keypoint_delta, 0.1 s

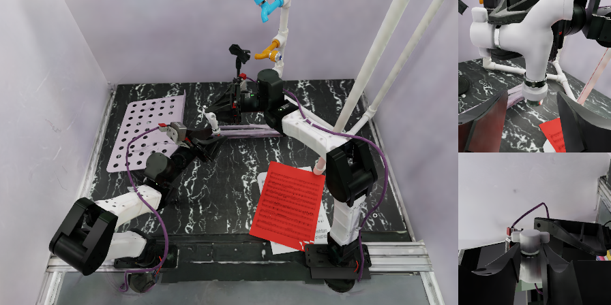R -69 637 523, -100 9 4, 8 98 -19, 21. L -53 687 480, 68 -29 67, 62 -27 -74, 53. Camera 949, -2 86 52, 100 2 0

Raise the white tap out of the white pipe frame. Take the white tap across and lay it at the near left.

R500502501502522496498481504 L501497503498502504503498497
